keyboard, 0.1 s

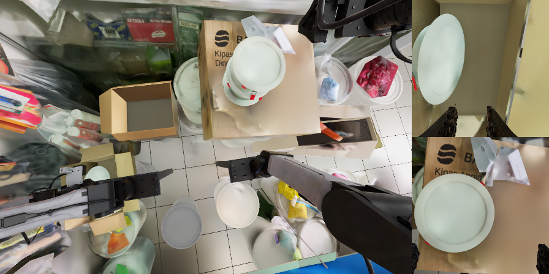R 242 226 249, -4 84 54, 99 -4 14, 94. L -455 739 -103, -9 99 13, 97 5 25, 26. Camera 568, 8 98 16, 100 -8 0

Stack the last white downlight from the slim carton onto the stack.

L> a17 f4 s2 j1
